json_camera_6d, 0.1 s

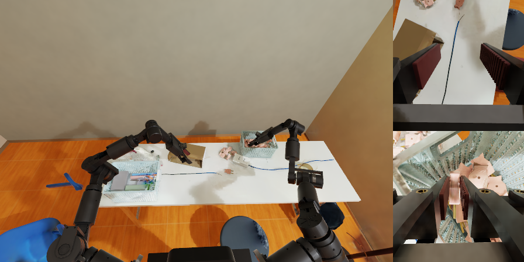R 414 97 1359, -37 39 84, 59 -61 54, 14. L -46 165 1091, 46 53 71, 21 72 -66, 56. Camera 1198, 0 -67 -75
{"right": {"position": [0.414, 0.097, 1.359], "rotation": [-0.722, -0.691, 0.008, 0.585, -0.606, 0.539], "gripper": 0.014}, "left": {"position": [-0.046, 0.165, 1.091], "rotation": [0.865, -0.451, -0.219, 0.206, 0.718, -0.665], "gripper": 0.056}}

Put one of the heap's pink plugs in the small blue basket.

{"right": {"position": [0.414, 0.097, 1.358], "rotation": [-0.718, -0.696, 0.000, 0.586, -0.605, 0.538], "gripper": 0.035}, "left": {"position": [-0.047, 0.165, 1.093], "rotation": [0.864, -0.449, -0.226, 0.198, 0.718, -0.667], "gripper": 0.058}}
